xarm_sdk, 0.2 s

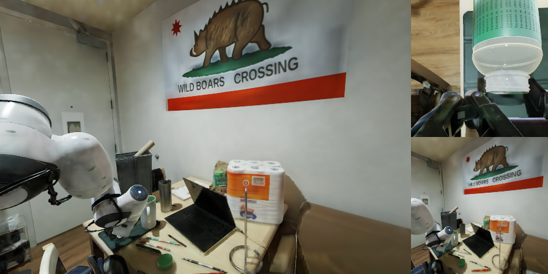R 499 162 54, -1 63 -77, 100 0 -1, 54. Camera 233 -629 599, 74 66 -12, 66 -75 -2
arm.set_servo_cartesian([498.9, 162.4, 54.1, -179.2, -39.4, 89.5])
arm.set_gripper_position(515)

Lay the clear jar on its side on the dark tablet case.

arm.set_servo_cartesian([504.1, 166.9, 43.3, -179.8, -39.7, 89.9])
arm.set_gripper_position(135)
